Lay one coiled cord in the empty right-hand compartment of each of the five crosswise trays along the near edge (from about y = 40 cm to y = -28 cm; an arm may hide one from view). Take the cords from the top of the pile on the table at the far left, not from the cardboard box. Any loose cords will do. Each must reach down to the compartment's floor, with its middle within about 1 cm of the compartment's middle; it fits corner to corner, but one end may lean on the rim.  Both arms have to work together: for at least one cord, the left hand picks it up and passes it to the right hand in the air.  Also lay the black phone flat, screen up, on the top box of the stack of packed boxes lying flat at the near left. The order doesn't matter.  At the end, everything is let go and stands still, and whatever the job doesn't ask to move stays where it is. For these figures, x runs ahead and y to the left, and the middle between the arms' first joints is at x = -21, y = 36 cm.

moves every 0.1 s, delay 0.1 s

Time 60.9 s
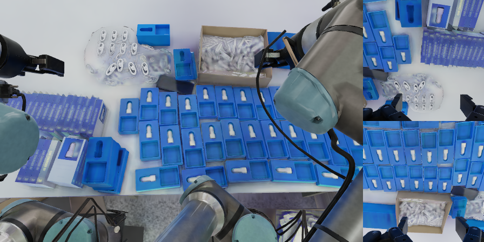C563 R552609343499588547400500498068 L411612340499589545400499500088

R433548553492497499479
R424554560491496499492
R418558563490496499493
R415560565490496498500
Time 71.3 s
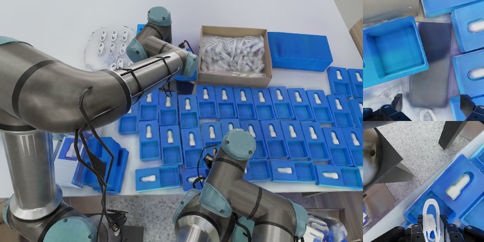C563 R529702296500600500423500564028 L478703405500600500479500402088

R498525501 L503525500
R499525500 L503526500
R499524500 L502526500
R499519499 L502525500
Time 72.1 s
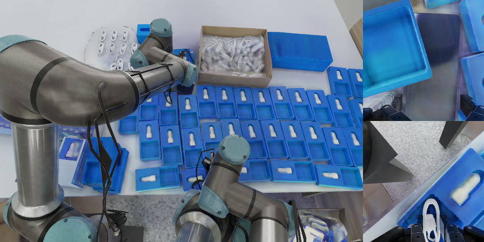C563 R529711296500600500422500563028 L479714405500600500478500402088

L501505500
L501503500
hold
hold
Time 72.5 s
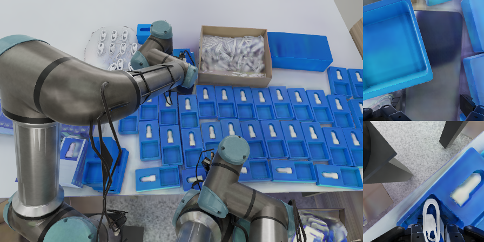C563 R529711296500600500422500563028 L479715406500600500478500402088

hold
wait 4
R500499500501500500514 L500499500499500500460
R500499500501500500509 L500498500499500500460
R500499500500500500509 L500498500499500500460
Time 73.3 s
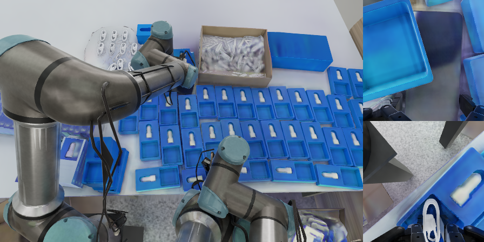C563 R529711296500600500422500563028 L479715405500600500478500402088

R499499500500500500509
R499498500500500500506 L499499500500500500460
R500496500 L499499501500500500460
R500494501 L499498500497500501460
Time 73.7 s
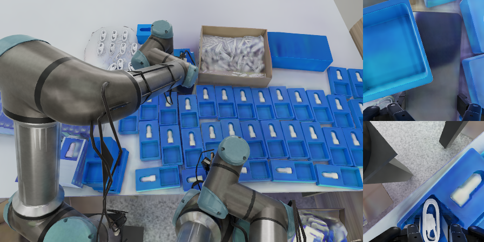C563 R529711295500600500422500563037 L479715405500600499478499403076

R500492501 L499497499494500501490
R500491502 L499494497487500503490
R500490502 L499491495480500505490
R498487503 L498486490475500506490
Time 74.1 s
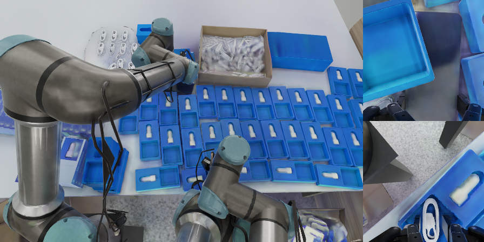C563 R529709295500600500422500563037 L479714405499600494478494403076

R497485504500499500500 L497482486473500506490
R496483506 L495477478477501505490
R496481507500498500500 L493472471482501504490
R494480510 L491463462489506501490
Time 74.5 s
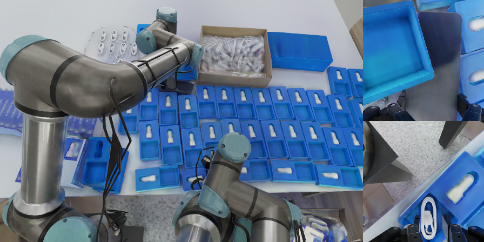C563 R528706296500600500422500562037 L478710401493596472478471407076

R492479512500497500500 L490455456495510499490
R490479515500496500500 L487441451500519497490
R488478518500495500500 L484433447503526495490
R486478520500495500500 L470432448505532494490
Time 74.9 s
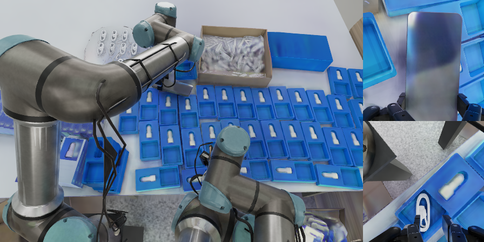C563 R526701299500600500420500560037 L475698391491595469469468411076

R485478521500494500500 L457433449506536493490
R473472538500490500500 L436441453506538492490
R461467555500486500500 L419448456506539492490
R449466572500482500500 L404455458506540491490
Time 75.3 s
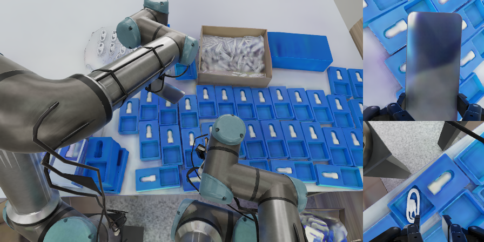C563 R522695306500600500417500555037 L464683379489596476442474423077

R440468583500480500500 L396460458506540491490
R434476590500478500500 L397467450507540491490
R430484594500477500500 L400473442507540492490
R428491596500477500500 L409482428507540492490
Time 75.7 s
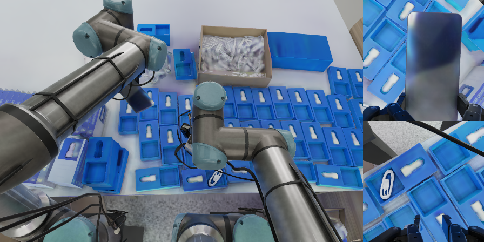C563 R508687326500600500408500540037 L439673369490598484418483446077

R427496598500476500500 L417490416507540492490
R427499598500476500500 L424497407507540492490
R427500598500476500500 L429502402507539492490
R427501598501476500500 L435510405506536492490
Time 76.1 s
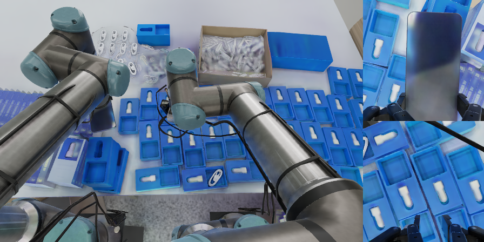C563 R491685349500600500402500521037 L419671349493600493403492475077

R427501598500475500500 L439517410506533493490
R428502598500475500500 L447524424505527494490
R428502598500475500500 L454530436504522495490
R429502596500476500500 L465528453503516497490
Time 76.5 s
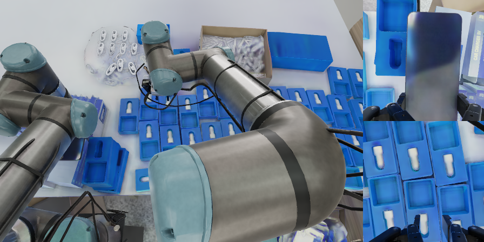C563 R477685370500600500400500504037 L406674330498600497400498499077

R429503595500476500500 L474524466502511498490
R432507590500478500500 L484517479501507499490
R436511586500479500500 L491510488501504499490
R441517578500482500500 L495506494
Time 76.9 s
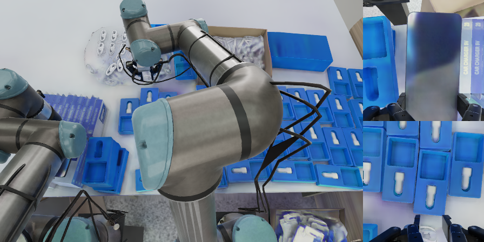C563 R458685396500600500402500482037 L399680320500600499401500510077

R446522572500484500500 L498503497
R453524563500486500500 L499502499
R458525555500488500500
R467521543500491500500
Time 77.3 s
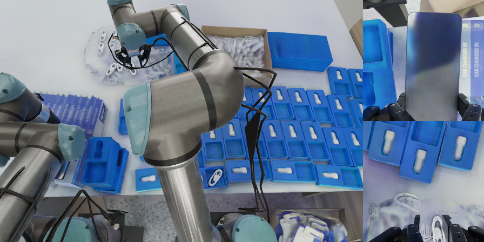C563 R446690413500600500405500469037 L398681320500600500401500511077

R475518532500493500500
R483513521500496500500
R490509512
R494506506
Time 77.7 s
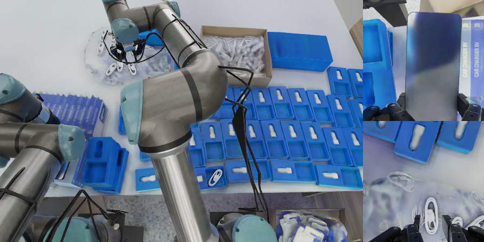C563 R441693420500600500407500464037 L398681320500600500401500511077

R496504503
R498503501
R498503501
R499503500
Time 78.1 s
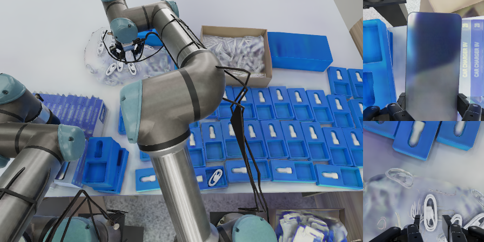C563 R440694421500600500407500464037 L398681320500600500401500511077

R499502500
hold
hold
hold
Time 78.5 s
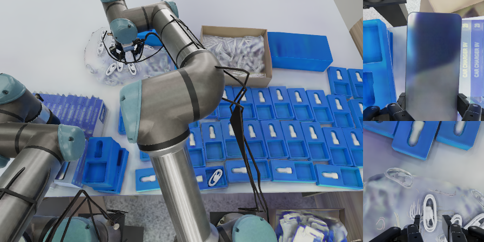C563 R440694421500600500407500464037 L398681320500600500401500511077

hold
R500502500 L500502500
R500505500 L500504500
R500511500500499500500 L500508500
R500518500 L500512500
R500524499 L500516500
R500527499 L500519500
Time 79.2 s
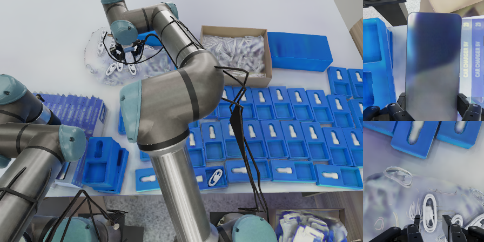C563 R440697421500600500407500463037 L398683320500600500401500511077

R500527499 L500520500
R500526499 L500520499
R500522499 L500519499
R500517499 L500517499
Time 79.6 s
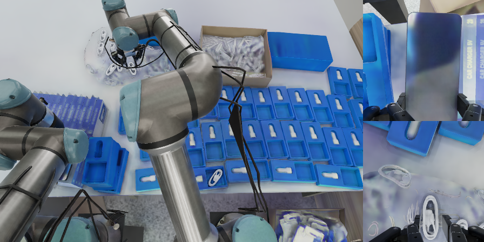C563 R440702421500600500407500463037 L398687320500600500401500511077

R500512499 L500513499
R500507499 L500510499
R500505499 L500507499
R500503499 L500505500
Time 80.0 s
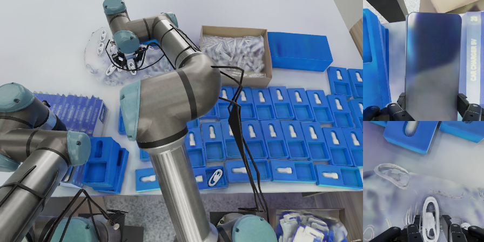C563 R440705421500600500407500463037 L398690320500600500401500511077

R501502499 L500503500
hold
hold
hold
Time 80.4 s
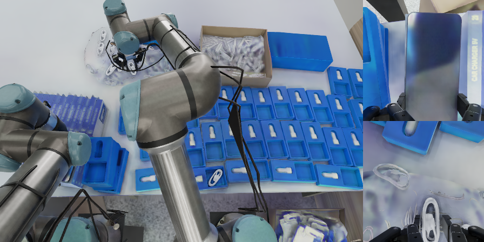C563 R440706421500600500407500463037 L398691320500600500401500511077

hold
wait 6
R500498501500500500463 L500499500500500500514
R500498501500500500463 L500499500500500500511
R499498501500500500463 L500499500500500500511
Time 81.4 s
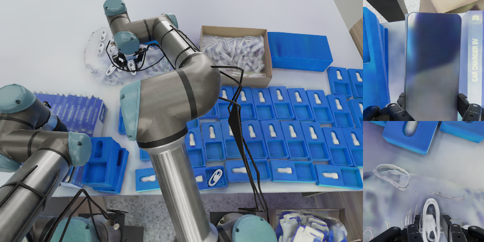C563 R440706421500600500407500463037 L398691320500600500401500511077

R499498501 L500499500500500500511
R499499500500500500472 L500497500500500500509
R500500500500500500472 L500495500
R500495499500500500472 L500493500
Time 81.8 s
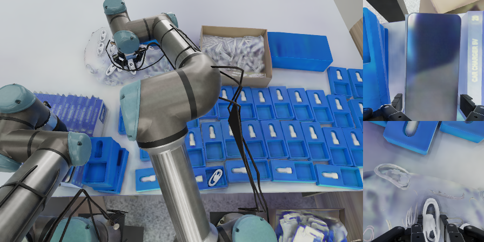C563 R440705421500600500407500463028 L398690320500600500401500511087

R500490499 L500492500
R502477494500501500490 L500491501
R504465488500503500490 L500490501501499500500
R510455471500507500490 L501487502
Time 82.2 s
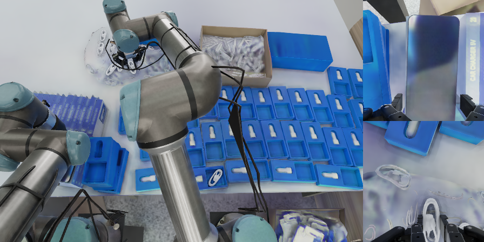C563 R440702421500600500407500463028 L398688320500600500401500511087

R517449454500512500490 L501484503
R525453431500517500490 L501481504502500500500
R532459414500522500490 L501480505
R537472400500525500490 L502479509503500500500
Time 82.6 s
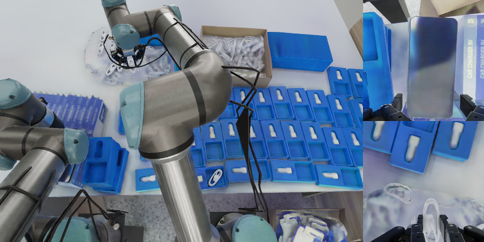C563 R444690409500600500404500473028 L398685321500600501401500510087

R540483391500526500490 L503479512503500500500
R542493385500527500490 L504478517504499500500
R543499382500528500490 L505478521504499500500
R544502381500528500490 L505478524504499500500
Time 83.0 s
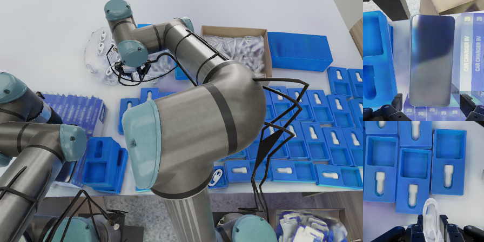C563 R453686387500600500400500492028 L399680323500600503401500510087

R545504381500528500490 L505478525504499500500
R545505380500528500490 L510477548508498500500
R545506380500528500490 L515476569511498500500
R544506381500528500490 L520481592514497500500
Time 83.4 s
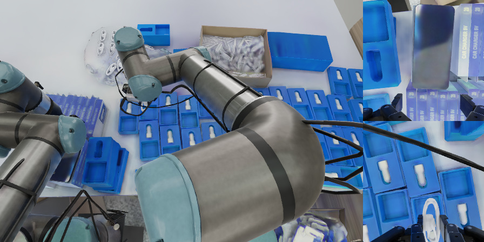C563 R463686358500600500401500516028 L401675330500600508400500509087

R544507381500528500490 L524486607516497499500
R542511387500527500490 L526495616517497499500
R540515392500526500490 L527503621518497499500
R536523402500523500490 L528509622518497499500
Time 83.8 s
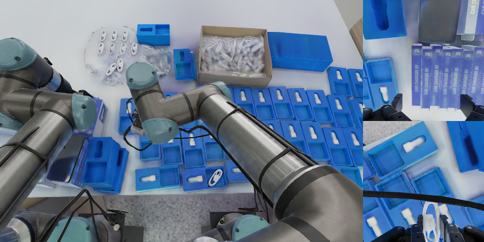C563 R474687327500600500409500541028 L407671358500598522400499506087

R533530411500521500490 L528513623518496499500
R529534423500518500490 L529519623518496499500
R525536433500515500490 L529523622518496499500
R520531449500511500490 L529528621517497499500
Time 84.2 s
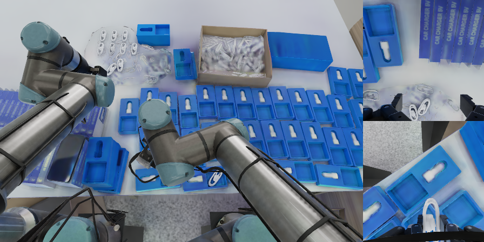C563 R482694307500600500417500556028 L414674387500593536400499503087

R515525461500509500490 L529532620517497499500
R510517474500505500490 L528536616516497500500
R506511484500503500490 L527540613516497500500
R503506491 L523541600513497500500
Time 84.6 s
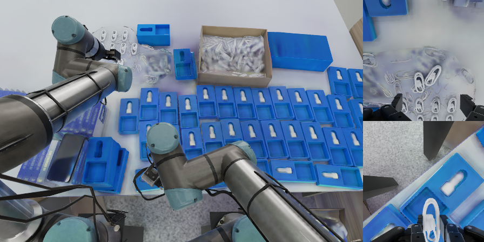C563 R485699298500600501421499561028 L420681416500587549400499500087

R501504495 L519542588511498500500
R501502497 L513537565507499499500
R500502498 L509532546505499500500
R500502498 L505522528
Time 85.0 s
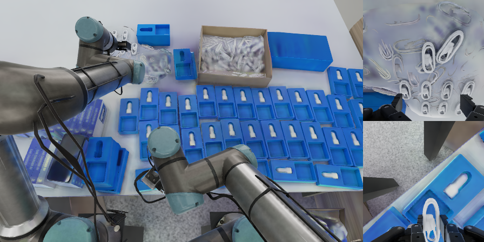C563 R486700297500600501421499561028 L425690436499583556400500499087

R500501499 L502514516
L501509508
L501505504
L501503502
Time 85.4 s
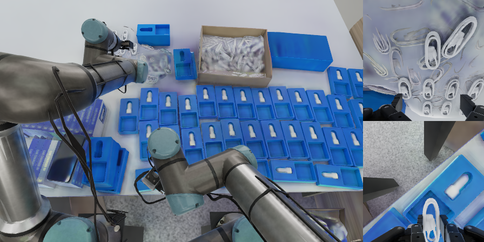C563 R486700297500600501421499561028 L425693439499582557400500498087

L501502500
L500501500
hold
hold
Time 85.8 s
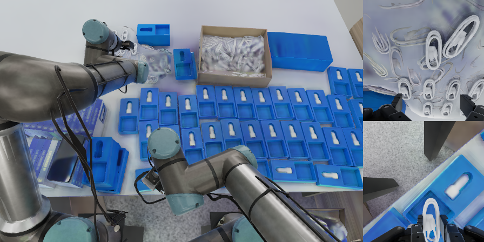C563 R486700297500600501421499561028 L426693440499582557400500498087

hold
R500502500 L500502500499500499460
R500505500 L500503501499500499460
R500511500 L500507503499500499460
R499516500 L499510505
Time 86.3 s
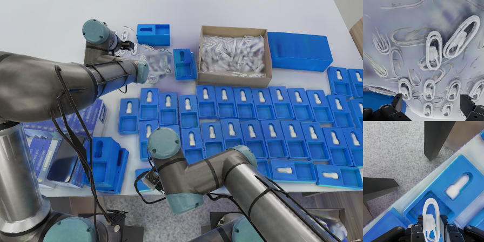C563 R486701297500600501421499561028 L426694440499582557400500498072

R500522499 L499514508500500500467
R500525499 L499516510500500500484
R500525499 L499517511500500500493
R500524499 L499518512500500500493
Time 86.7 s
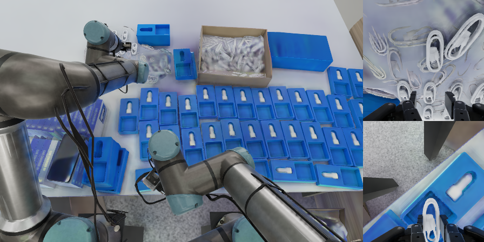C563 R485705297500600501421499561028 L426697441499582557400500498044

R500519499 L499518512
R500515499 L499517512
R500510499 L499515511
R500506499 L499514510
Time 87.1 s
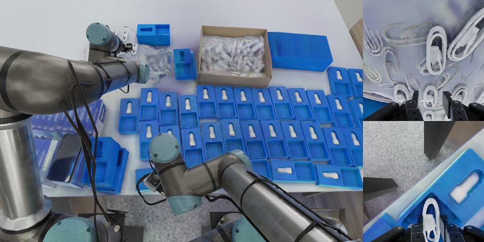C563 R485710297500600500421499561028 L426701444499582557400500498040

R500504499 L499511508
R500502499 L499508506
L500505504
L500503503
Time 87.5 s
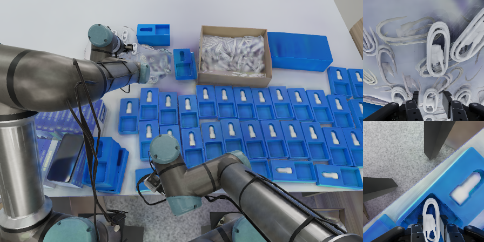C563 R485711297500600501421499561028 L426704446499582557400500498040

L500502502
hold
hold
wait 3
R500499500499501500514 L499499500500500500460
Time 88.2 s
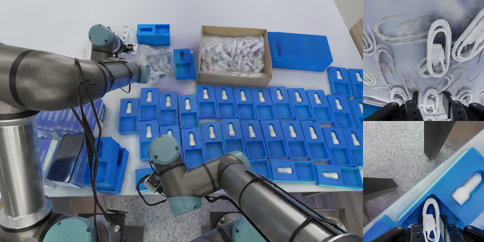C563 R485711297500600500421499561028 L426705447499582557400500498040

R500499500499501500509 L500498500500500500460
R500499500499501500509 L500498500500500500460
R499499501500500500509
R500494502500500500506 L500499499500500500474
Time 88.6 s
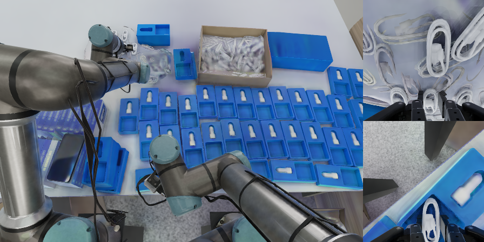C563 R485711296500600500421500562038 L425705447499582557400500498026

R500489501 L500499499500500500474
R501477502498495502500 L500494499500500500474
R501466503496490504500 L500489500
R504453508493479509500 L502477498498498496490
